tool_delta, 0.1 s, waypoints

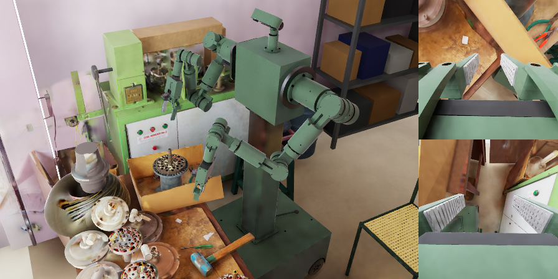R -220 1175 1933, -23 96 -15, -57 0 82, 85. L -46 1246 1399, -18 97 19, 39 -10 91, 43. Camera 1374, 0 56 83, 100 0 0

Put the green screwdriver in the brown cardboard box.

L443404521513501469501
